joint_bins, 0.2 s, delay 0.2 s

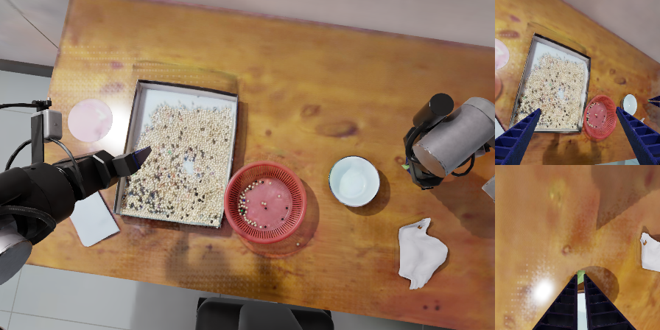R joints -63 -56 58 -88 -68 84 31, 411 -265 90, 5 -17 -98, -97 -25 0, 11. L joints 2 55 35 -135 80 88 45, 345 295 283, 57 -33 -75, 15 -86 49, 103. Camera 221 70 1002, 17 2 -98, 10 -100 0

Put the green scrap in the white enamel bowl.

121 131 128 116 126 135 130 10 128 128 128 128 128 128 128 254
